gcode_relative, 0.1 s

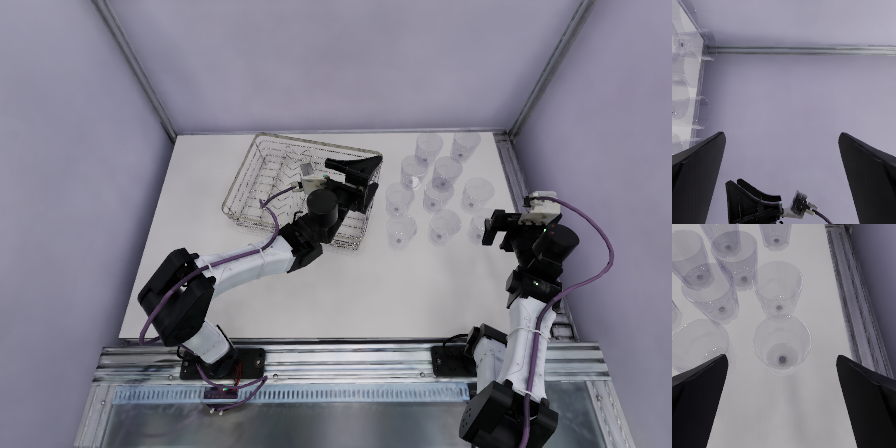R 281 -383 192, 96 -6 -28, -6 -100 0, 89. L 351 -61 296, 89 -45 -1, 0 -1 100, 90. Camera -163 16 948, 51 1 -86, -1 -100 -2

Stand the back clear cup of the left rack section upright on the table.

T1 G91 G1 X0.3 Y0.0 Z-0.5 A0.0 B0.0 C0.0 S89.8
T2 G91 G1 X0.0 Y0.0 Z0.0 A0.0 B0.0 C0.0 S89.2
